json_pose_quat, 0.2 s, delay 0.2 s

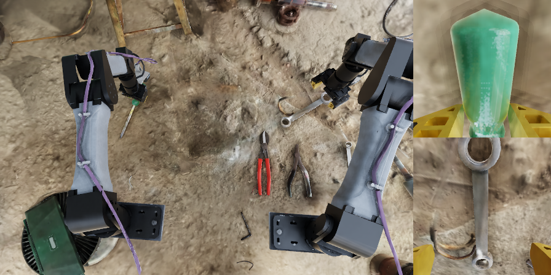R 462 -378 116, -2 0 -100, -83 -56 1, 76. L 467 364 23, 2 13 -99, -27 -96 -13, 32. Camera 57 2 876, 27 6 -96, 6 -100 -4
{"right": {"position": [0.462, -0.378, 0.116], "rotation": [0.002, 0.883, -0.470, -0.009], "gripper": 0.076}, "left": {"position": [0.467, 0.364, 0.023], "rotation": [0.065, -0.989, 0.134, -0.001], "gripper": 0.032}}

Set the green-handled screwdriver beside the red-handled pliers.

{"right": {"gripper": 0.077}, "left": {"position": [0.455, 0.337, 0.086], "rotation": [0.058, -0.972, 0.228, -0.003], "gripper": 0.000}}
